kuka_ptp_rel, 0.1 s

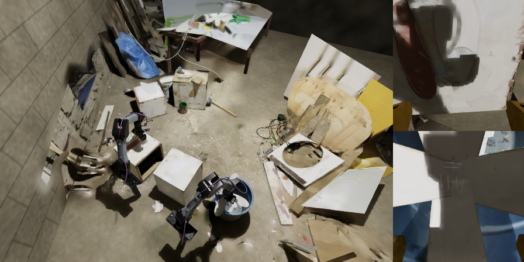R joints -17 130 75 -34 0 -26, 366 -389 301, 2 0 -100, 16 -99 0, 92. L joints 30 116 84 -65 -4 33, 292 465 430, -13 0 -99, -5 -100 1, 78. Camera -231 -598 1770, 51 41 -76, 63 -77 0

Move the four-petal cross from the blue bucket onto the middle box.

R: PTP_REL {A1 0.10, A2 -0.17, A3 -0.17, A4 0.18, A5 0.25, A6 0.09}
R: GRIP(93.0)
L: GRIP(78.5)
